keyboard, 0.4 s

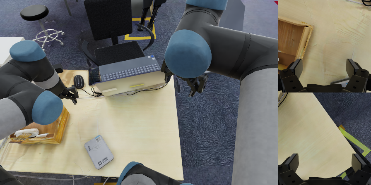R 134 428 335, 0 100 1, 77 0 -64, 85. L -319 576 361, 0 100 0, 94 0 33, 69. Camera 742, -1 81 59, 100 1 0

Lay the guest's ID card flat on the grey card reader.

L> a69 r8 w81 e7 x11
